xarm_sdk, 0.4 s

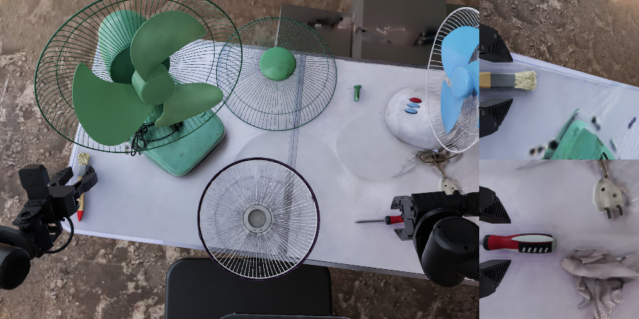R 266 -370 31, 1 -10 -99, -100 -9 0, 50. L 379 463 19, 62 3 -78, 5 -100 0, 49. Camera 198 37 993, 22 0 -98, 1 -100 0
right.set_servo_cartesian([265.7, -370.0, 30.7, -179.8, -6.0, -84.9])
right.set_gripper_position(391)
left.set_servo_cartesian([379.1, 462.7, 19.5, -179.9, -38.4, 2.8])
left.set_gripper_position(386)

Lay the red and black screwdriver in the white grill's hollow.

right.set_servo_cartesian([263.6, -369.5, 18.8, -180.2, -5.8, -84.9])
right.set_gripper_position(392)
left.set_servo_cartesian([378.1, 462.7, 18.6, -179.9, -38.2, 2.9])
left.set_gripper_position(394)
